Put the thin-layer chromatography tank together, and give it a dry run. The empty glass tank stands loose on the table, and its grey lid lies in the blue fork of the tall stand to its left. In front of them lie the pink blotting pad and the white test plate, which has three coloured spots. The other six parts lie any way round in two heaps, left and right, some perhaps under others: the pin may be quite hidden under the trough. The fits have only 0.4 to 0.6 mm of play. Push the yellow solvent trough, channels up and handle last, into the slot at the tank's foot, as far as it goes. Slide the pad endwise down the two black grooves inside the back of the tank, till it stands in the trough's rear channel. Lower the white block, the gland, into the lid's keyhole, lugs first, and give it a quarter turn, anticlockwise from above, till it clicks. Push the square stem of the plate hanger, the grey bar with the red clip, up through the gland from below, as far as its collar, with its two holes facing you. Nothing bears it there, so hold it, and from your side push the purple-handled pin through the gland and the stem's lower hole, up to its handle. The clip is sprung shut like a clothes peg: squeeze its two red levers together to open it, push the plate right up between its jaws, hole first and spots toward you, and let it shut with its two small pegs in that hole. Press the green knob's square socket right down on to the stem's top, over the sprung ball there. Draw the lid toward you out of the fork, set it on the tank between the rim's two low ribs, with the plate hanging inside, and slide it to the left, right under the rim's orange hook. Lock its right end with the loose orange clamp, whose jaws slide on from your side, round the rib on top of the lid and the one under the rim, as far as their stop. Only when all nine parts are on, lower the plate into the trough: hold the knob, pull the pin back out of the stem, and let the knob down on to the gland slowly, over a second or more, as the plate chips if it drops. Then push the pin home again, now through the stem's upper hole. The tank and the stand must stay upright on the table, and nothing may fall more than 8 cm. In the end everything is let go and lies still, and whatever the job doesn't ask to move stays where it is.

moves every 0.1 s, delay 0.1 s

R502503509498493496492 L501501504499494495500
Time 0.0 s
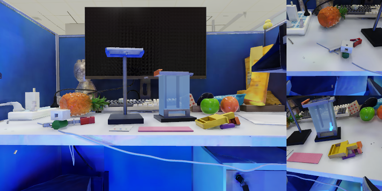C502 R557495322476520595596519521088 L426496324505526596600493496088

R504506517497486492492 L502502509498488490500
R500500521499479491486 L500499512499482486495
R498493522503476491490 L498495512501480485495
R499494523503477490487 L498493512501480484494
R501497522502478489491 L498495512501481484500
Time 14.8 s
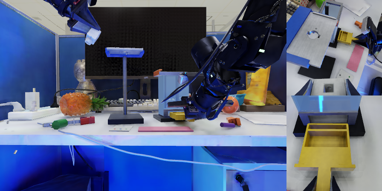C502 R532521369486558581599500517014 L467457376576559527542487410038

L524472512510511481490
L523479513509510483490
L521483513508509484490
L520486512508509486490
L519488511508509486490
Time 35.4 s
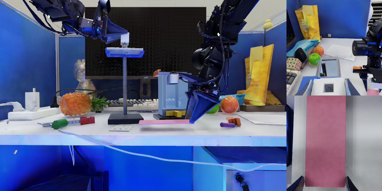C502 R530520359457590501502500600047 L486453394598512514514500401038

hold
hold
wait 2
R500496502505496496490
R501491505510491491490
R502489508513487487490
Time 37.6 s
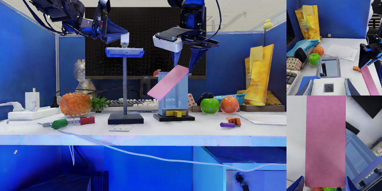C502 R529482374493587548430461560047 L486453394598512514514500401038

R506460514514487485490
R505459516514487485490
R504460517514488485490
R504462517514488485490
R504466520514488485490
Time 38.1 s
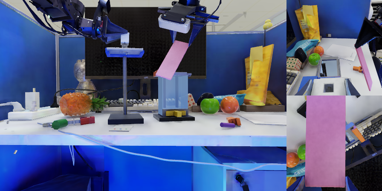C502 R530463380495576565413465535047 L486453394598512514514500401038

R503468523514488485490
R502473527514489486490
R502477528514490486490
R501483529513491487490
R500486528513492488490
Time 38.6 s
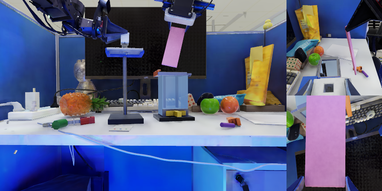C502 R528450389492563577403477509047 L486453394598512514514500401038

R500491528512493490490
R499494527511493491490
R498498528510493491490
R498500527510493491490
R499500520508496493490
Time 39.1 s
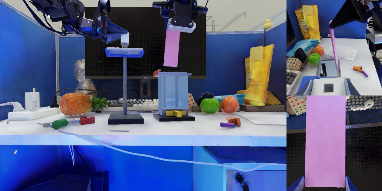C502 R526448400487551585401491490047 L486453394598512514514500401038

R500500517507498495490
R500502516506498496490
R501503516505498496490
R502503514505499496490
R502503510504501497490
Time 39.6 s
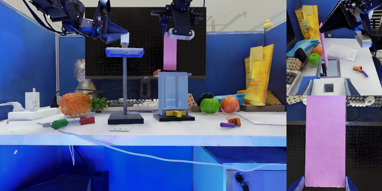C502 R525449405484547587401497484047 L486453394598512514514500401038

R502504508503501498490
R502507507503502499490
R502508506503502499490
R503502505503502499490
R504495504503502499490
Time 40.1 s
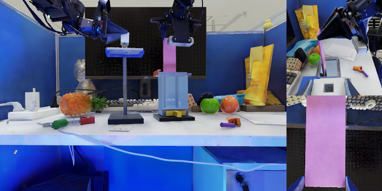C502 R525454407484547587402498483047 L486453394598512514514500401038

R504493504503502500490
R504493503503502500490
R504495503503502500490
R504495503503502499490
R504496503502502499490
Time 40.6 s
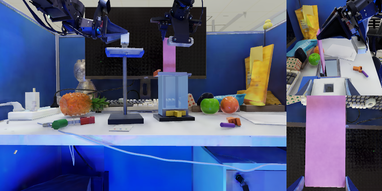C502 R525453407484546587402498483047 L486453394598512514514500401038

R503497502
R501498501
hold
hold
hold
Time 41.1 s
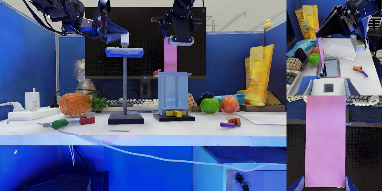C502 R526452407485544588401499484047 L486453394598512514514500401038

hold
R501503500
R502506500500501501490
R501506500
hold
R501499500
R501502499
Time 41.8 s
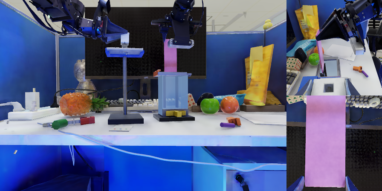C502 R526454408486545588401499484047 L486453394598512514514500401038

R501504499
R501504499
R501507499
R501509500
R501512500
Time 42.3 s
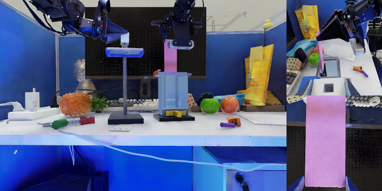C502 R526454408486543589401499484047 L486453394598512514514500401038

R501514500
R500514499
R500514499497500499490
R500514498496500499490
R500514498496500499490
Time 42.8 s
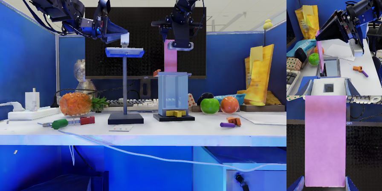C502 R526454408486540590401499485048 L486453394598512514514500401038

R500514498496500499490
R501514498496500499490
R501509499497500499490
R500503499
hold
